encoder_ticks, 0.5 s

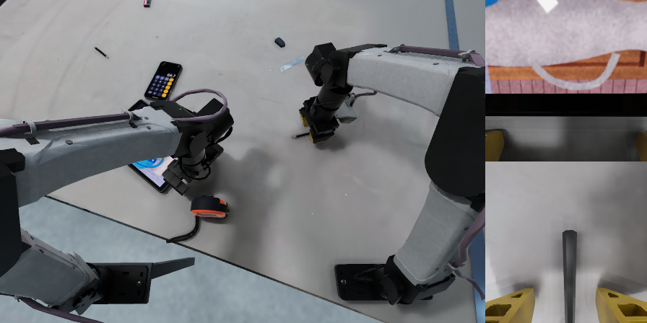R joints 16 123 88 -55 0 90, 382 -200 12, -1 1 -100, -96 -28 1, 41. L joints -40 109 66 -48 -9 -92, 265 121 15, 9 13 -99, 79 -62 -1, 94. Camera 69 2 561, 37 -1 -93, -1 -100 1
2226,3450,3048,1418,2047,3067,41,1591,3285,2803,1497,1947,1003,94

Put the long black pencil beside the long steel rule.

2224,3447,3043,1417,2048,3066,40,1591,3285,2798,1497,1946,1010,94
